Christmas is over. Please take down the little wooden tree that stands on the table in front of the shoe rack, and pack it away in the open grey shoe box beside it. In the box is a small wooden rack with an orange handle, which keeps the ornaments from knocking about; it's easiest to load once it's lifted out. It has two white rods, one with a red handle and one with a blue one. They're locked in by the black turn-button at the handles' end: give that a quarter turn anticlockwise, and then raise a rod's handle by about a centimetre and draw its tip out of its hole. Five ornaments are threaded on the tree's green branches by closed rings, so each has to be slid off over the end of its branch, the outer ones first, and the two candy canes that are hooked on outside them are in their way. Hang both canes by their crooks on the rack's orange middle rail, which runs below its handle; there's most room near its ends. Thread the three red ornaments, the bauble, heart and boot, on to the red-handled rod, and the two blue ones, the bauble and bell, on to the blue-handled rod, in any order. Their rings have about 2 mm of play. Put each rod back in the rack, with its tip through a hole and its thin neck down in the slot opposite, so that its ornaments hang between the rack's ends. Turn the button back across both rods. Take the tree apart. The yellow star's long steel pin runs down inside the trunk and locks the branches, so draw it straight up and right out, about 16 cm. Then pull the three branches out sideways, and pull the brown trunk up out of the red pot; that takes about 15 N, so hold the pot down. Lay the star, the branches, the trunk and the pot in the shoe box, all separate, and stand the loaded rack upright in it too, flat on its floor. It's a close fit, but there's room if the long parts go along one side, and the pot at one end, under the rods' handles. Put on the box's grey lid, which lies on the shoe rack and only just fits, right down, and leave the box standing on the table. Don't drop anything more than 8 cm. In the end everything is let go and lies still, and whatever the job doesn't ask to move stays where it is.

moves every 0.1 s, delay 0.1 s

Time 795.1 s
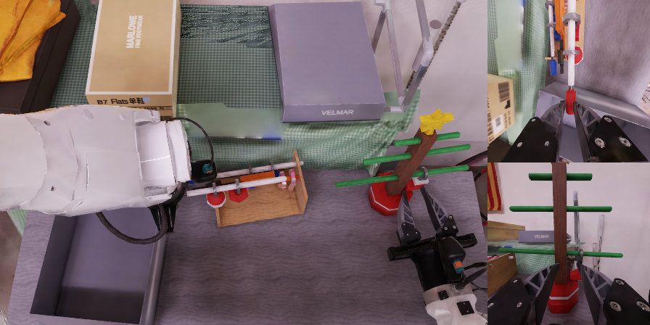C564 R575720339484500599599500516036e617655242 L467707333497598521515521403016e434582283

R510502502
R509502502
R509502502
R509502502
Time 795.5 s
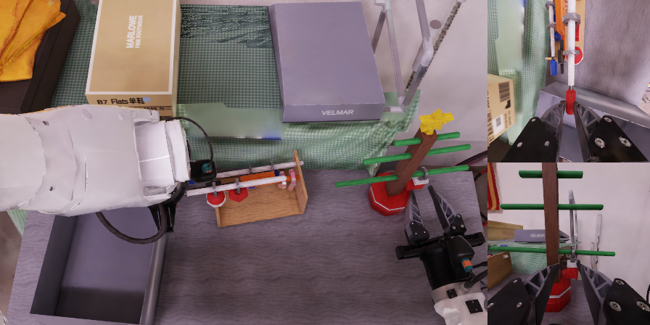C564 R578721339484500599599500516036e617654242 L467706333497598521515521403016e434582283

R509502502
R506502502
R503501501
hold
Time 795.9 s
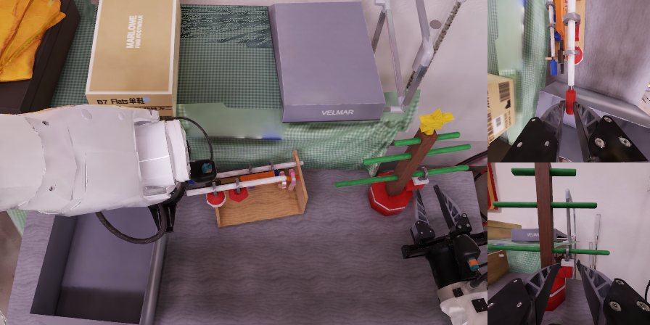C564 R580722340484500599599500516036e617654242 L467706333497598521515521403016e434582283

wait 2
R499501509500501500500
R496502517
R495500519
R497499518
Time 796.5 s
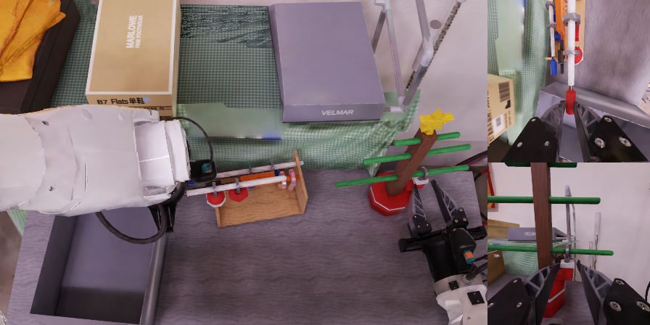C564 R579722344485501599599500515036e617656243 L467706333497598521515521403016e434582283

R498499513
R498499509
R499500505500501500464
R500500503500501500464
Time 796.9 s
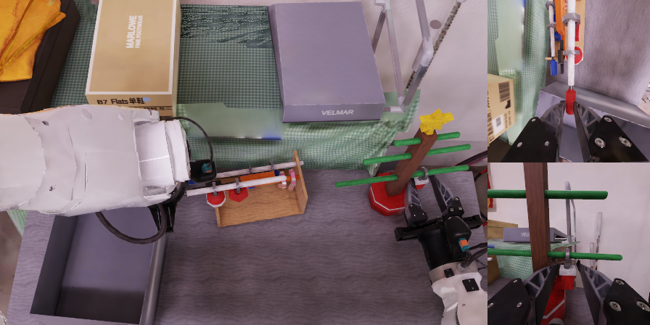C564 R579722348485501599599500515025e616658244 L467706333497598521515521403016e434582283

R500499501500500500476
R499499501500500500476
R500499501500500500476
hold
hold
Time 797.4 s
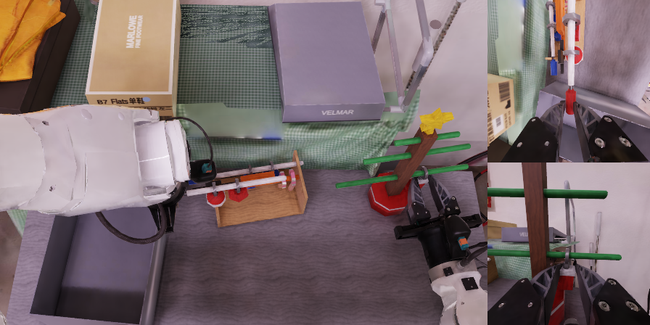C564 R579722348486501599599500514025e616658244 L467706333497598521515521403016e434582283

R508499502
R515499503
R525500505
R528501506
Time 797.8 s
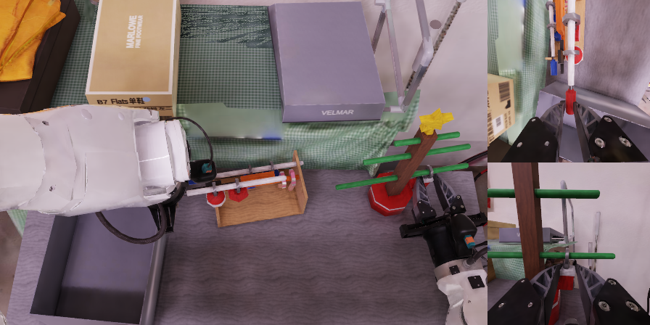C564 R583722349485501599599501515025e616657244 L467706333497598521515521403016e434582283

R531501506
R530501506
R530501506
R530501506
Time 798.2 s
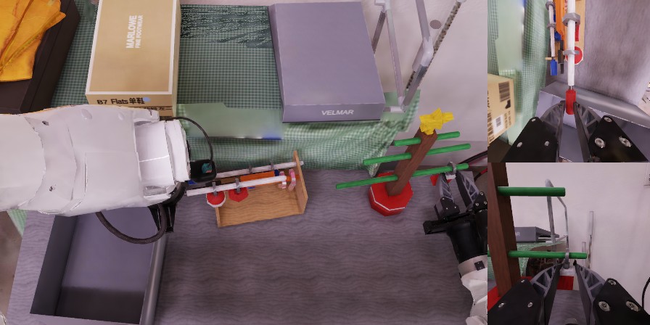C564 R594723351485501599599501515025e617656243 L467706333497598521515521403016e434582283

R528500496e501499493
R525500487e502495491
R512501474
R499500467
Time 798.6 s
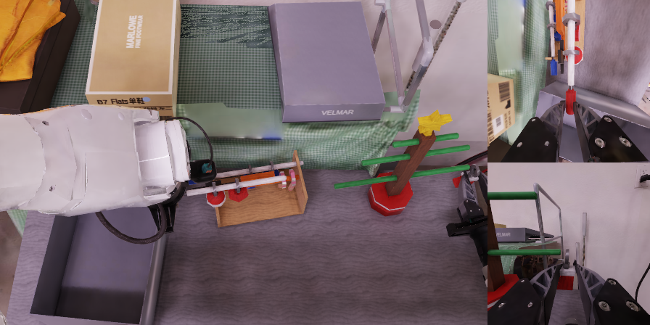C564 R603722347486500599599500514025e617654241 L467706333497598521515521403016e434582283

R491501470
R481498482
R471494491
R463494493
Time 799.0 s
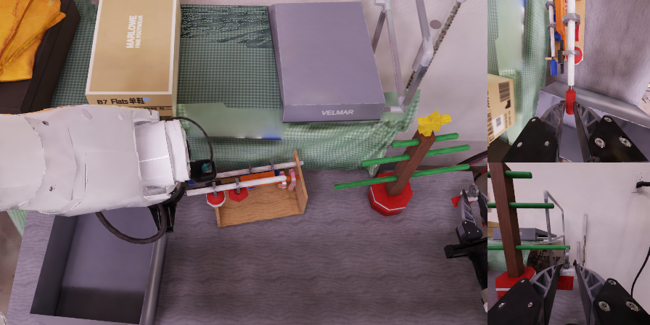C564 R595721339486500599599500514025e618651238 L467706333497598521515521403016e434582283

R474496494
R474496494
R469495493
R463494492
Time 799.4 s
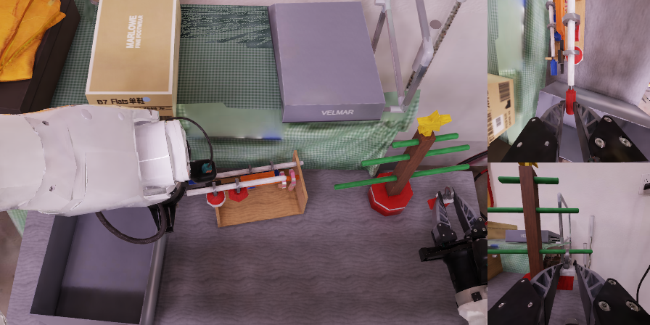C564 R584719337486500599599499514025e618652238 L467706333497598521515521403016e434582283

R474496495
R474496495
R469495494
R462494492
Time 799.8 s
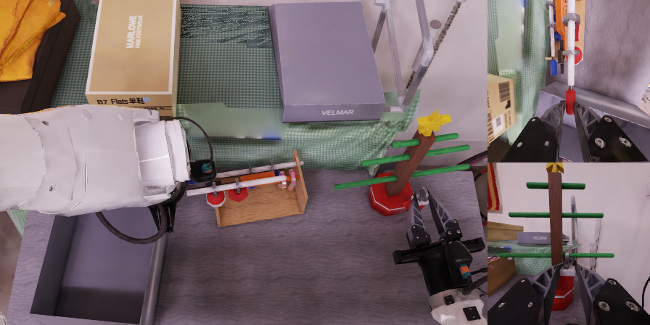C564 R572717335486501599599499514025e617654237 L467706333497598521515521403016e434582283

R473496494
R473496494
R469496493
R463494492e493522490
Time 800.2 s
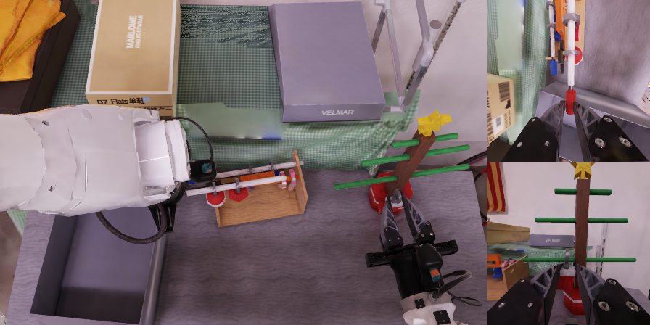C564 R560715334486500599599499514025e616659236 L467706333497598521515521403016e434582283

R473496494e494518491
R475495495
R469494494
R463493492
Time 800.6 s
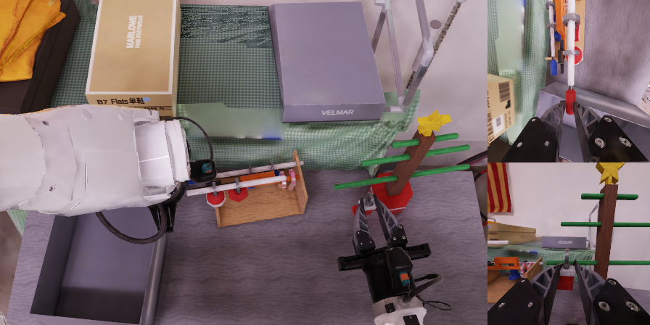C564 R548713332486501599599499514025e613667233 L467706333497598521515521403016e434582283

R474495494
R474496500
R468496506
R465494507
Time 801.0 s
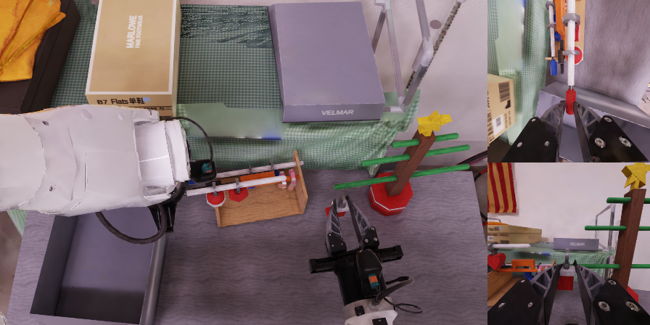C564 R536711332486501599599499514025e608676232 L467706333497598521515521403016e434582283

R478496504
R485499507
R486501512
R486501513
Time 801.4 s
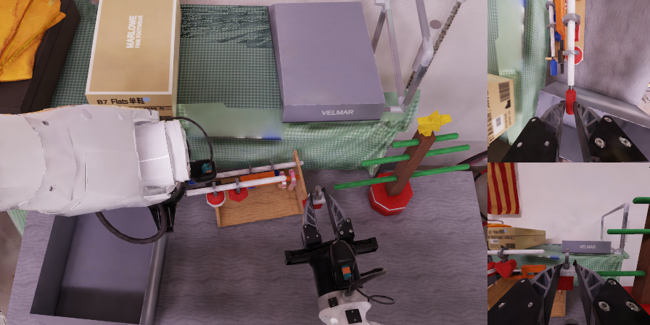C564 R528710336486501599599500514025e603684233 L467706333497598521515521403016e434582283

R489501511
R491501508
R493501506
R493502505
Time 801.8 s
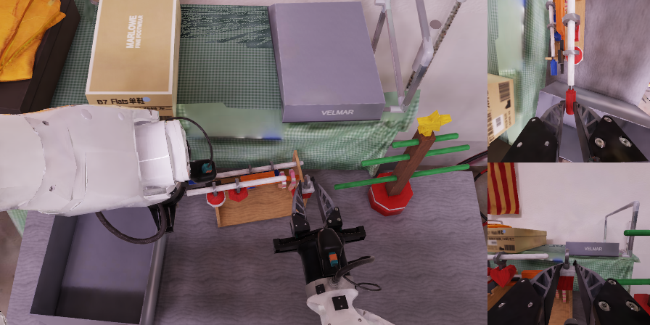C564 R525710340486500599599500514025e599688235 L467706333497598521515521403016e434582283

R494502505
R494502505
R494502505
R496502503
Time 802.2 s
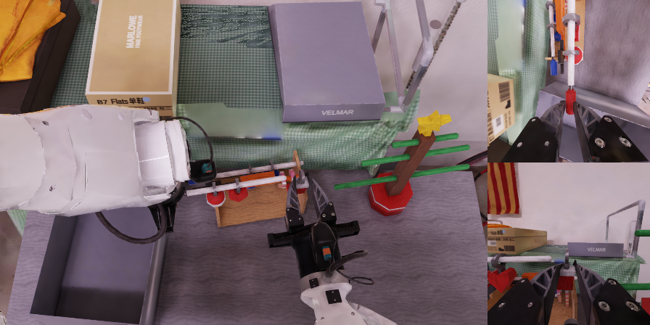C564 R523710342486500599599500514025e597690237 L467706333497598521515521403016e434582283

R498502501
R499502500
R499502500
R499502500
R499502499
hold
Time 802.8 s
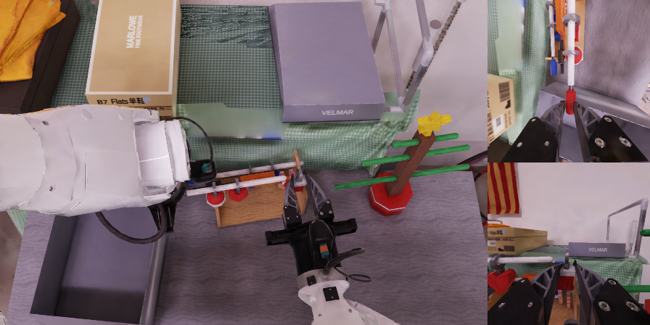C564 R522710342486500599599500514025e597691237 L467706333497598521515521403016e434582283

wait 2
L503499501
L506498501
L507498502
L507499502
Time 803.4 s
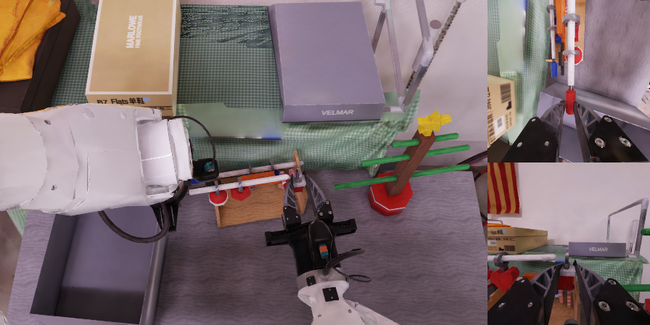C564 R522710342486500599599500514025e597691237 L468706334498598521515521403016e435582283

L508500501
L508501501
L507501501
L507501501
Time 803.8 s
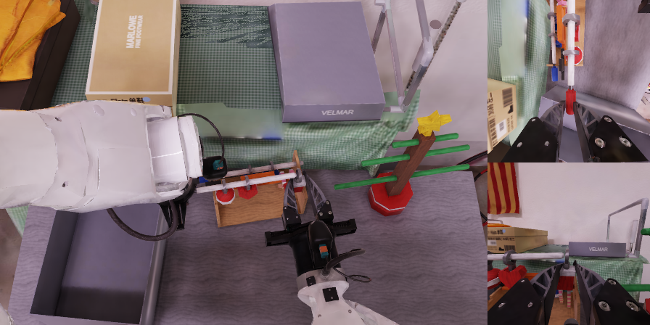C564 R522710342486501599599500514025e597691237 L471705334498598521515521403016e437583284

L507501501
L507501502
L507500502
L508500502
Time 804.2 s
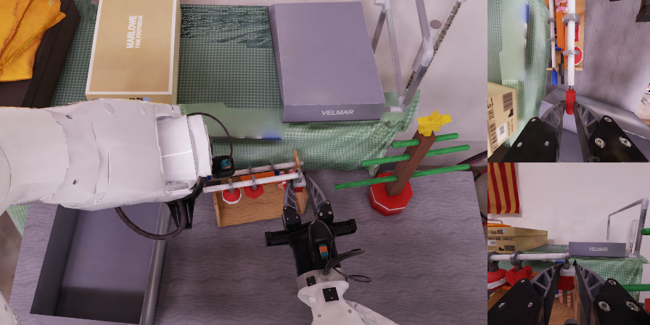C564 R522710342486501599599500514025e597691237 L474705334498598521515521403016e438583285

L505500502
L502501501
hold
hold
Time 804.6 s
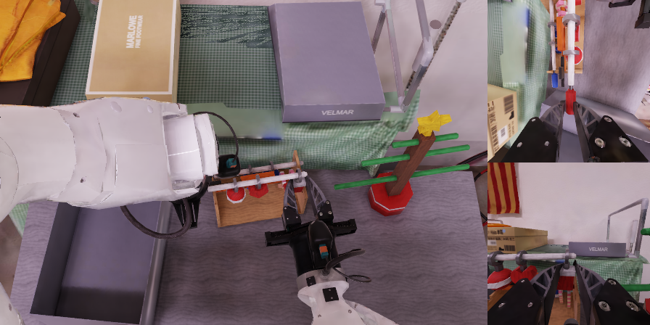C564 R522710342486501599599500514025e597691237 L475705335498598521515521403016e440583286

L508501502
L515501504
L519501505
L519501504
R500500500500500500514 L512501503
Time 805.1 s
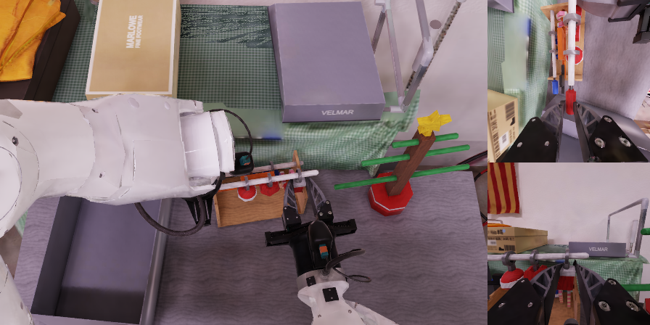C564 R522710342486501599599500514025e597691237 L482706336497598521515521403016e443584287

R500500500500500500512 L504501501
R500500500500500500510
hold
hold
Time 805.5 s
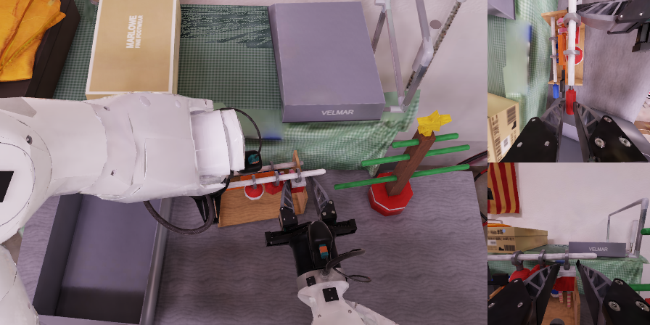C564 R522710342486501599599500514035e597691237 L483706336497598521515521403016e444584288

hold
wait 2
R503501487
R506502473499500500500
R507516477491499498491 L488500498500500499490
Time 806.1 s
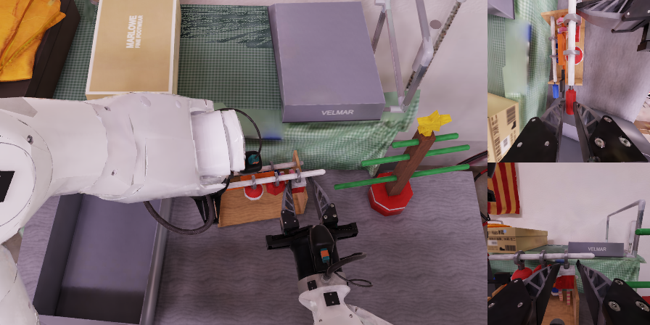C564 R523711337486501599599500514035e598689236 L483706336497598521515521403016e443584288

R507528489485499497491 L477501495
R509530497483500497494 L475505495
R509531499483500497500 L480508496
R506516500491500498500 L489506498
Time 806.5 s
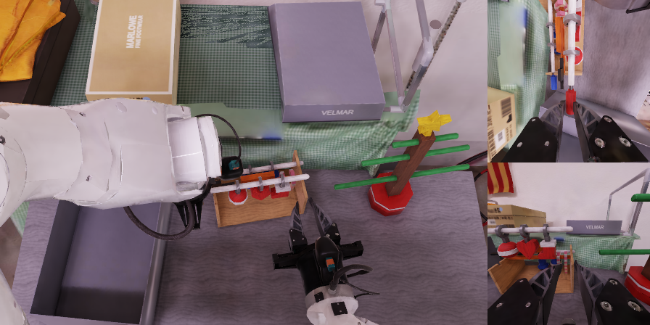C564 R526725334485526595599501515027e601686234 L474708335498598521515521403016e440585287

R504510504494500498500 L496513499
R503513505493500498500 L500520501
R503508506495500499500 L500517499
R501504507 L500514499
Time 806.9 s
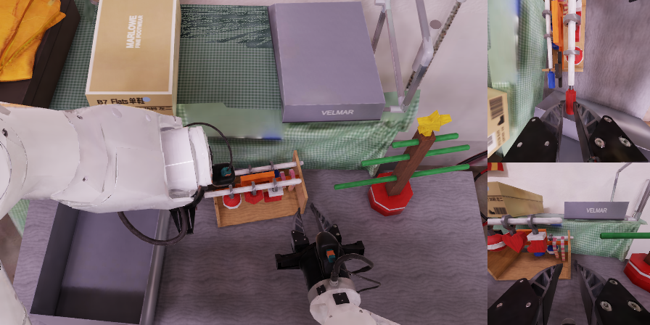C564 R527729334486535593599501515027e601686235 L473714334498598521515521403016e439587290

R500501509 L500514500
R500501508 L500514499
R501501507 L500511499
R501501506 L500508500
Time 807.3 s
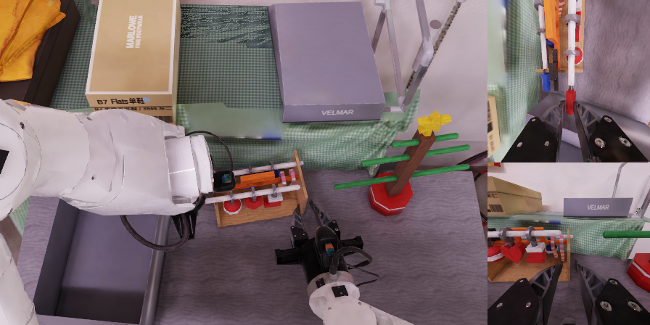C564 R527730337486535592599501515027e600687236 L474718334498598521515521403016e441590293

R500501507 L499507502499500502490
R499501508 L499506503499500505490
R500501509 L499506504499500506490
R500501508 L501506503499500506490
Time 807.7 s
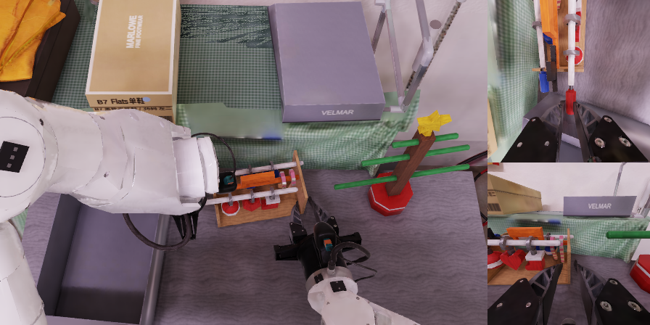C564 R526731339486535592599501515027e600688237 L473721335493598520514521403016e444592295

R501501506501500500474 L501504502499500503490
R501500503501500500474 L501501501
R501499502501500500486 L500500501
hold
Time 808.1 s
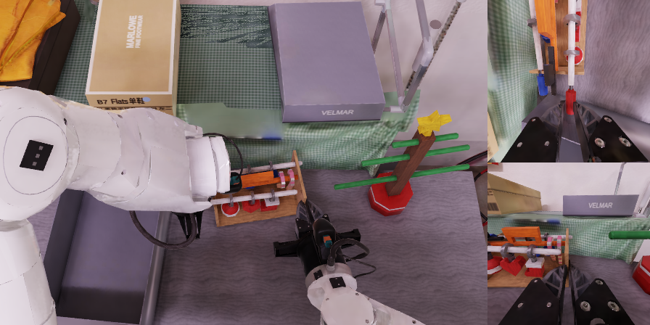C564 R527731340486535593599501515005e599688238 L473722336490598519514520403016e446593297

hold
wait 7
L503499501
L505498502
L507499501
